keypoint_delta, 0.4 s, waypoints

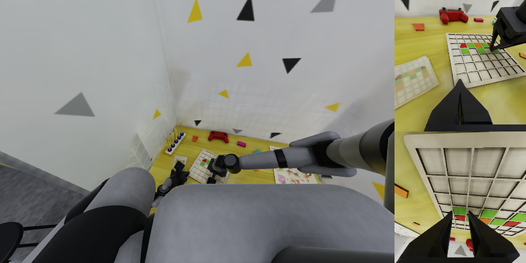R 130 640 286, 23 96 15, -86 13 49, 33. L -54 643 276, 64 49 59, 73 -14 -67, 0. Base. Camera 664, 0 72 69, 100 0 0

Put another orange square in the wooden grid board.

R498497499495501503503499499 L500500499501502498501502498 B500500500
